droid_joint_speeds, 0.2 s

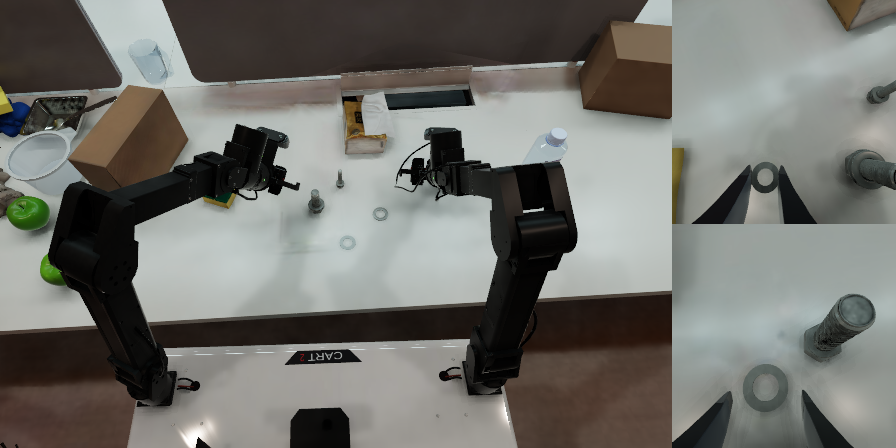R joints 5 108 61 0 8 9, 471 -280 27, 64 -7 -76, -10 -99 0, 48. L joints -27 106 72 -17 -3 -1, 433 94 77, 55 -24 -80, -41 -91 0, 19. Camera -130 -44 832, 50 0 -87, -3 -100 -2

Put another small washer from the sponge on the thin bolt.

[0.01, 0.01, 0.01, -0.02, 0.00, 0.00, 0.44, -0.23, 0.29, 0.51, -0.31, -0.04, -0.03, 1.00]
